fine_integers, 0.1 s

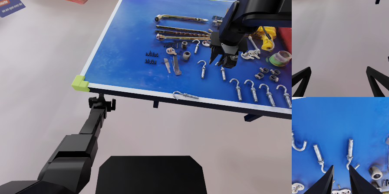R 564 -225 63, 2 -1 -100, 28 96 0, 27. L 606 282 -289, 83 11 -55, 1 -98 -18, 99. Base. Camera 219 25 407, 50 0 -87, 0 -100 0
56352,-22529,6341,4338,30881,-83,2720,60592,28170,-28941,-26287,1087,-13986,9899,0,0,0

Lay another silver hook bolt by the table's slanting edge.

56332,-21199,6483,4327,30878,-145,2838,60593,28169,-28944,-26298,1103,-13958,9898,0,0,-1
